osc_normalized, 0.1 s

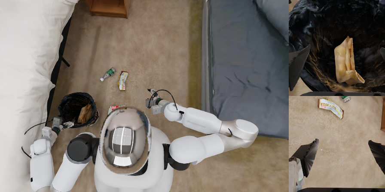R 373 -56 369, 55 48 -69, 74 11 66, 72. L 189 501 287, 76 -14 -63, -17 -98 0, 98. Camera 26 -42 1438, 29 1 -96, 8 -100 1

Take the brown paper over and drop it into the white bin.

[0.000, 0.000, 0.000, 0.000, 0.000, 0.000, -0.44, -0.023, 0.006, 0.092, 0.000, 0.000, 0.000, -0.99]
